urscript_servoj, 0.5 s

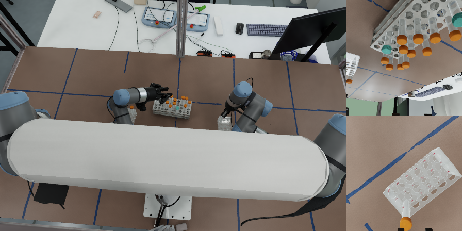R joints 44 -73 117 -91 118 185, 441 -297 177, 6 7 -100, -80 60 -1, 29. L joints -35 -119 -101 -148 -95 -204, 505 45 272, 47 -69 -55, 83 56 0, 36. Camera -151 -27 1394, 42 3 -91, 7 -100 0
servoj([0.7714, -1.2781, 2.0349, -1.5881, 2.0557, 3.2367]) # right
rq_move(170) # right
servoj([-0.6022, -2.0767, -1.7585, -2.5880, -1.6570, -3.5634]) # left
rq_move(151) # left

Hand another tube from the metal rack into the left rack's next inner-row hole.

servoj([0.7300, -0.8421, 1.6328, -1.6726, 2.0753, 2.8210]) # right
rq_move(172) # right
rq_move(150) # left
